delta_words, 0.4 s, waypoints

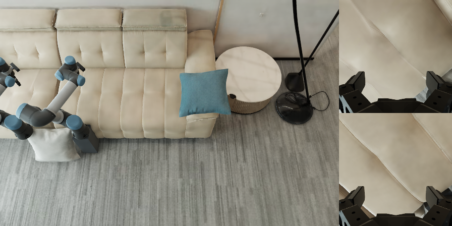R -777 2000 1303, -9 100 -2, 73 5 -68, 85. L -1286 1993 1291, -1 100 0, 74 0 -67, 85. Camera 2673, 0 89 45, 100 0 0

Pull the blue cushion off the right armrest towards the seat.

R right 79 down 8 away 90 tipaway 10 cw 2 tipleft 27 L right 0
